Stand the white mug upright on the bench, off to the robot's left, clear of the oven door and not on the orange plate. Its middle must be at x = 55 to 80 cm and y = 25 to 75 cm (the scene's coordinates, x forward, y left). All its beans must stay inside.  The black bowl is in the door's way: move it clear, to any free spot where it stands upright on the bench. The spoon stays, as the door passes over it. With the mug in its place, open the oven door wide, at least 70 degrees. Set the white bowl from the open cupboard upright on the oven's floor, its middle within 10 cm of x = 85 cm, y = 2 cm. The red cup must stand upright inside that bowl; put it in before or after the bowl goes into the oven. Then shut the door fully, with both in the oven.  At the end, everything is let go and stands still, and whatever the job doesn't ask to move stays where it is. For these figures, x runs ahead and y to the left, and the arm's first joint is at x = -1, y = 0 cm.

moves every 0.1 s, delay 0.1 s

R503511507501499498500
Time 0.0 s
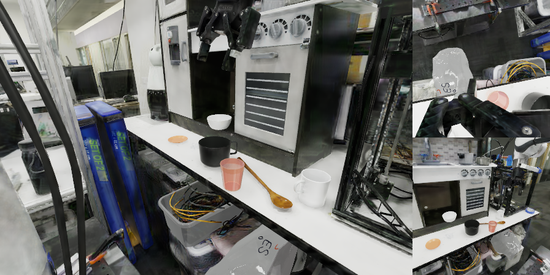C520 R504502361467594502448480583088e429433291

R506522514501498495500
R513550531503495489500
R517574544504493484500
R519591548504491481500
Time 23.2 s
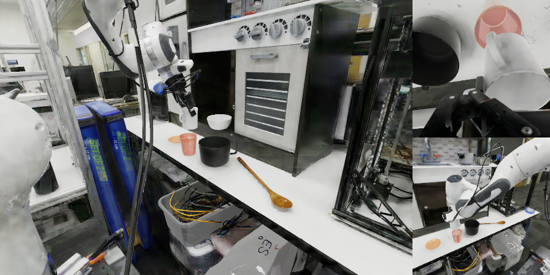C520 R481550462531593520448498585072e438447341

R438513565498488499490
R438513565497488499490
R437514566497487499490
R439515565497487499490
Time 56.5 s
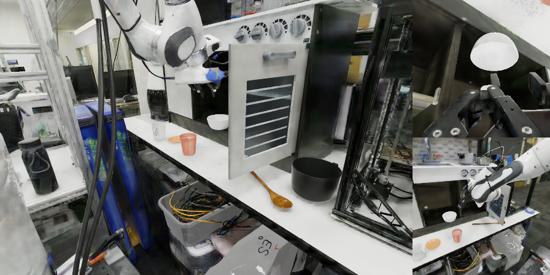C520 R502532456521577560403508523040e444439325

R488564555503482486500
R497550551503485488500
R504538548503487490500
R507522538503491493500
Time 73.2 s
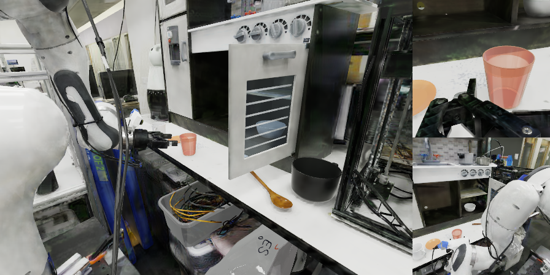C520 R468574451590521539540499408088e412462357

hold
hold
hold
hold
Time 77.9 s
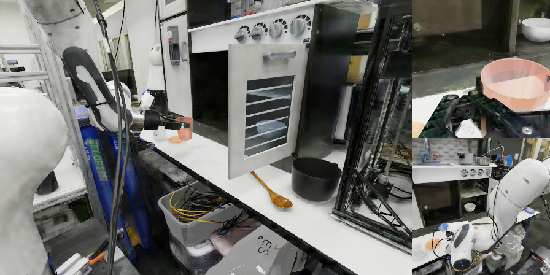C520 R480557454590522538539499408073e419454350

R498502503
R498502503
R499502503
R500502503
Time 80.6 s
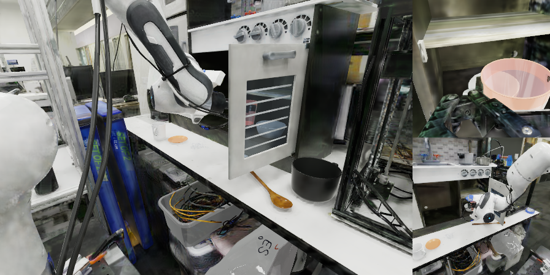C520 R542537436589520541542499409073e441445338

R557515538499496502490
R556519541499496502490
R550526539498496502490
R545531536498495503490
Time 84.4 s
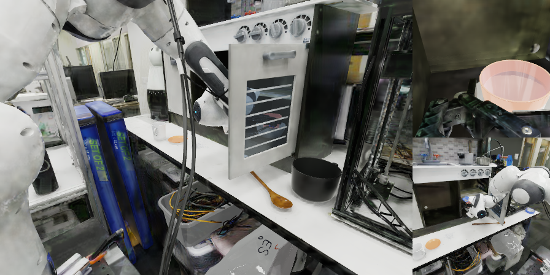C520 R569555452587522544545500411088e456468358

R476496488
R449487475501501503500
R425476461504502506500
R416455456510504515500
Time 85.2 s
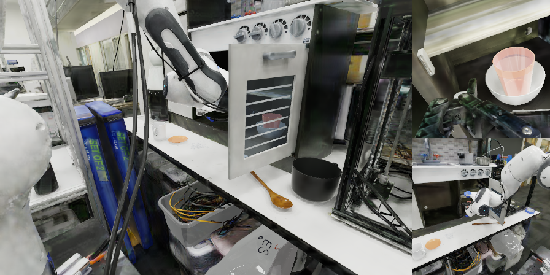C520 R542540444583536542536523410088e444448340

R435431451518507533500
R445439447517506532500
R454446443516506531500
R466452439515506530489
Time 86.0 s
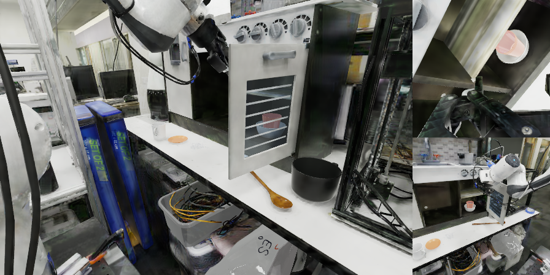C520 R522500420559563550492566426069e437434288

R488460424516505532477
R488461422516504533466
R487462424516503534477
R488472429516502533465
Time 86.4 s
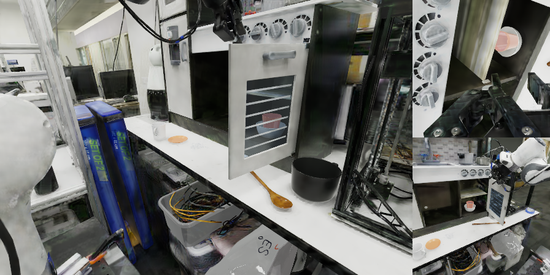C520 R525483399546568558465573442033e438441261

R491481434516501532475
R500501440515501531480
R509518445515501530490
R512538456512500526500
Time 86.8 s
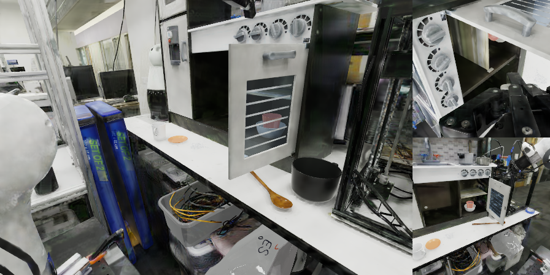C520 R528475378530567568440569459001e439456240

R512552466510499521500
R501557484506497514500
R491556498503496508500
R486542508501496503500
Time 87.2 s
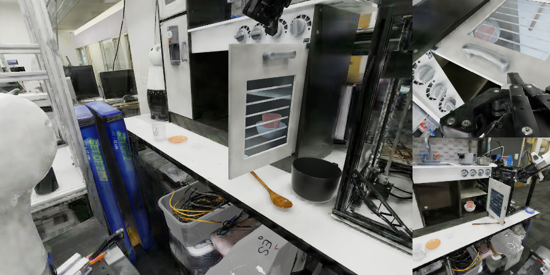C520 R534487365519564574427560468000e441465232

R486529512500496500500
R490519510499497499500
R493513507499497499500
R496511505
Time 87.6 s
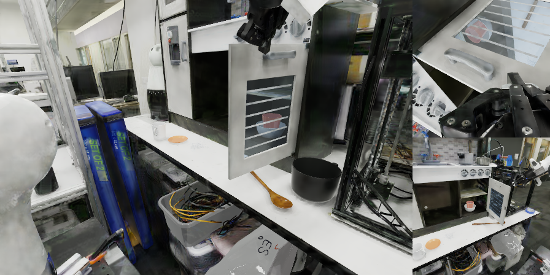C520 R532493366517564575426558467000e442467231

R497510504
R497510504
R497510504
R497509504
R498507504
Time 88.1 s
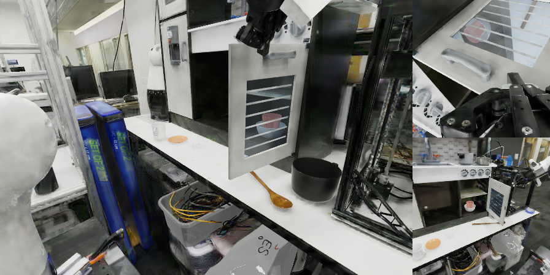C520 R531494367516564575426558466000e442467231

R499503503
hold
hold
R500498499
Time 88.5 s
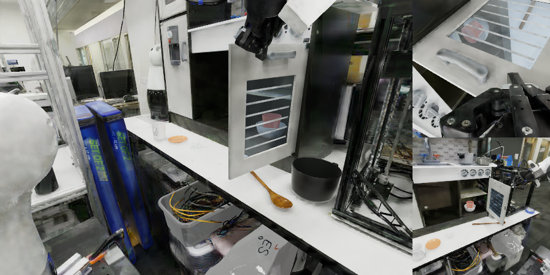C520 R531496368515564575427559464000e443468231

R500499499
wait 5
R493501510499500497500
R486502521499499494500
R472505545498498488500
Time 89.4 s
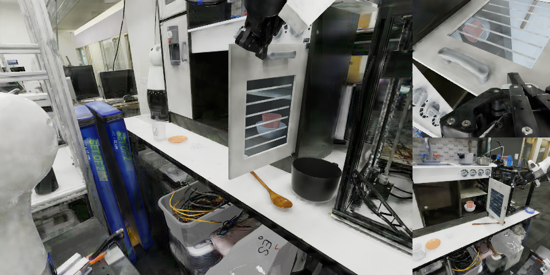C520 R531496369516564575428560465000e443467231

R461507564496497483500
R462511571494496481500
R468515572492497480500
R481517568491498479500
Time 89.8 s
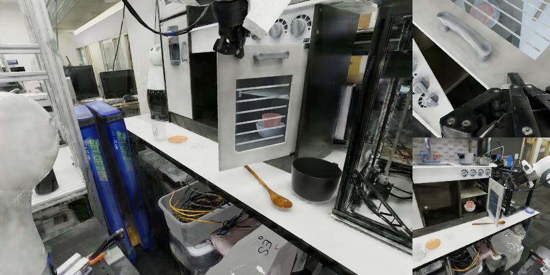C520 R520495385522560577442571461000e445461237

R491518566490498479500
R500518566489499479500
R506518568489499480500
R515516570488500480500
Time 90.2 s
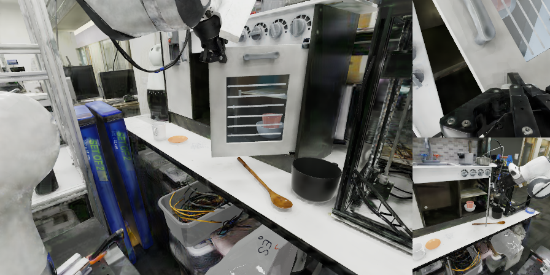C520 R513498403531559575460579454000e444446256

R522515571488500479500
R529516571487501479500
R534517570487501479500
R539518568487500480500
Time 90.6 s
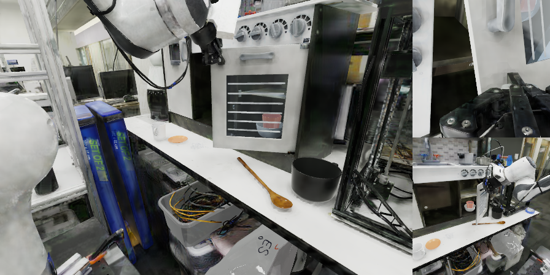C520 R514499421540558571480581445000e441435281

R542518567488500481500
R542517559490500484500
R540515551491501487500
R536513541493501490500
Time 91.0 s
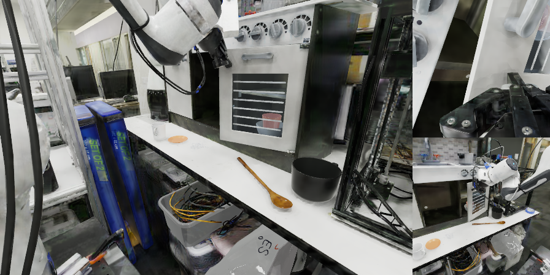C520 R522502437549558565497576435000e440434304

R531512534494501492500
R528511528494502493500
R527510525494502493500
R526510523494502494500
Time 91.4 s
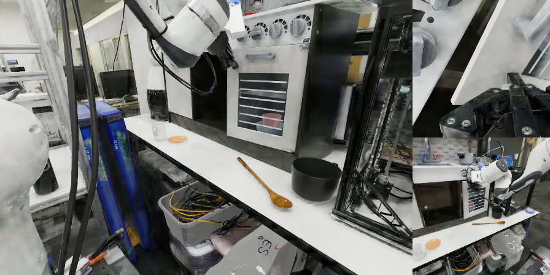C520 R529503446553556563504573432000e443436315

R526511521494502494500
R522511518494502496500
R519511514495502497500
R514510510496502499500
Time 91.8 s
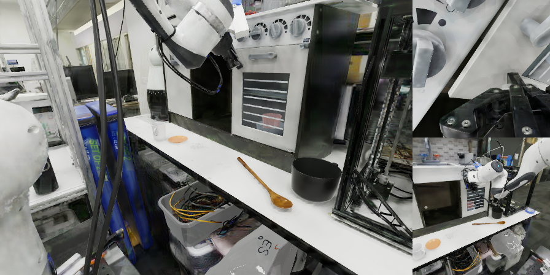C520 R533504450556555562509570429000e444438321

R511510507497503500500
R509510505498503501500
R509511504498503501500
R508511504498503501500
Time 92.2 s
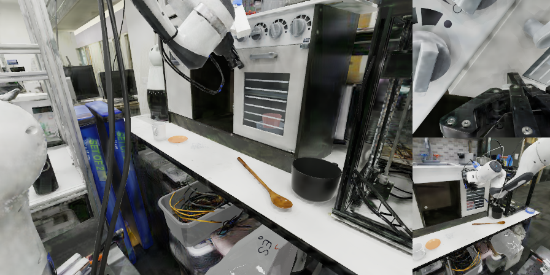C520 R534504451557555561510569429000e445439323

R507510504498503501500
R505507504
R503503503
hold
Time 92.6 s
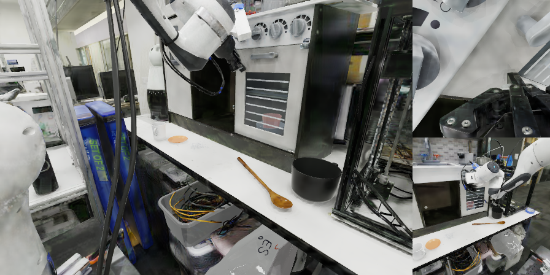C520 R536506452558557559508568427000e445439324

R500498499
R499498498
R499499498
R499499498
R499499498
R499499498
R499499498
R499499498
R499499498
R492492491
R485486484
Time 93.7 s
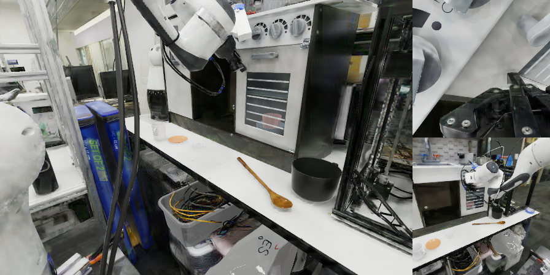C520 R537506453558556559508568427000e445439324

R469473468500500500521
R455463454499499500521
R453466453499499501540
R457472456499500501540
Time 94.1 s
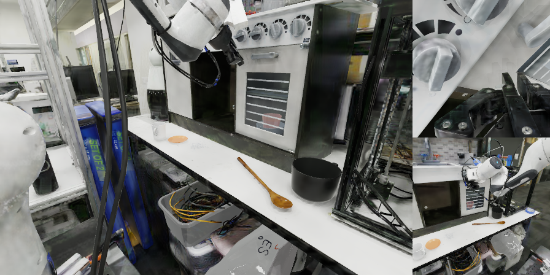C520 R532498447559555559508568428017e443436316

R468487467499499501540
R478498478499499501540
R486506487499499501540
R491508493499499501539
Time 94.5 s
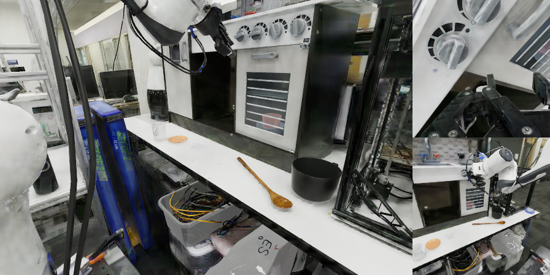C520 R524490439558556559508569428054e438433303

R493507497499499500530
R494505498499500500520
R495504499499500500511
R495504499
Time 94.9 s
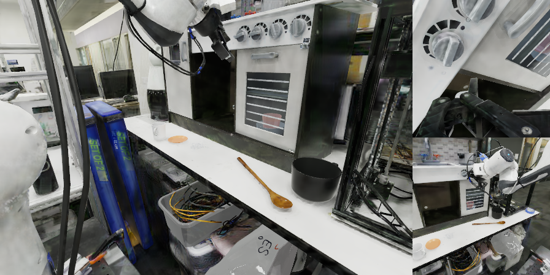C520 R523491438558556559508568427087e438433302

R496503499
R497502498
R499501498
hold
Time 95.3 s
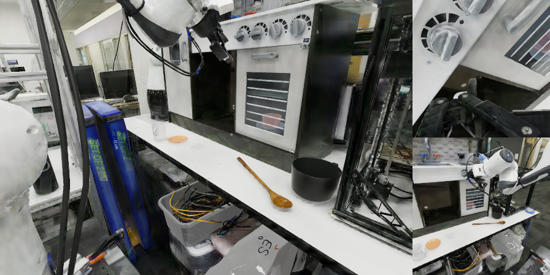C520 R522492438558557559509567427088e438433301

hold
hold
hold
hold
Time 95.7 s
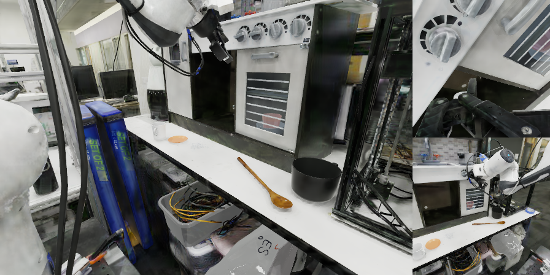C520 R522492437558557559508568427088e438433301

hold
hold
hold
hold
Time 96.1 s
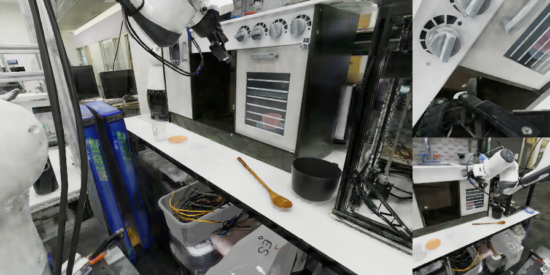C520 R522492437558557559507568427088e438433301

hold
hold
hold
hold
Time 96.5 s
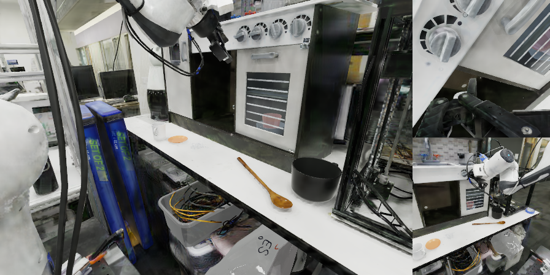C520 R522492437558557559507568427088e438433301

hold
hold
hold
hold
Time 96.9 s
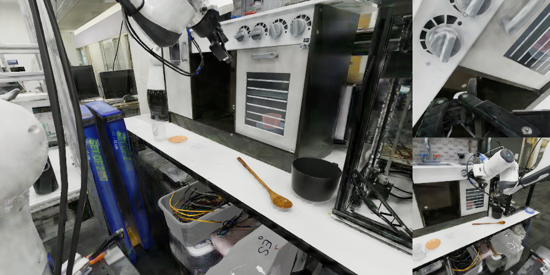C520 R522492437558557559507568427088e438433301

done
